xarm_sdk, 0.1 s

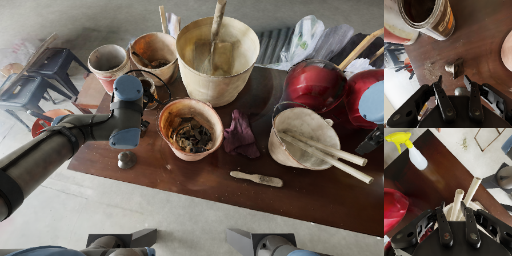R 340 -551 258, -20 -15 -97, -58 81 0, 45. L 498 248 108, 13 25 -96, -45 -85 -28, 60. Camera 151 1 790, 43 -1 -90, 0 -100 0
right.set_servo_cartesian([339.7, -550.9, 258.0, -179.7, -14.2, -144.5])
right.set_gripper_position(441)
left.set_servo_cartesian([498.4, 247.8, 108.4, -163.5, 0.0, -28.1])
left.set_gripper_position(577)

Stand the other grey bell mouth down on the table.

right.set_servo_cartesian([339.6, -551.0, 257.9, -179.8, -14.3, -144.5])
right.set_gripper_position(445)
left.set_servo_cartesian([499.1, 252.0, 105.4, -171.8, 1.4, -15.2])
left.set_gripper_position(581)
